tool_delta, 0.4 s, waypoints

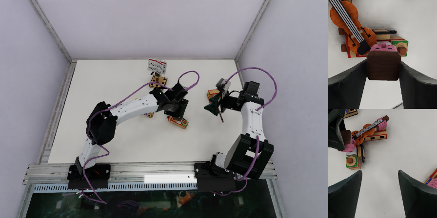R 233 743 445, -77 41 49, 56 7 82, 53. L 92 830 421, 41 85 32, 85 -24 -46, 42. Camera 928, 2 88 48, 100 -2 0

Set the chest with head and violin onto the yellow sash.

R500500500500500500501 L527514447498502500458
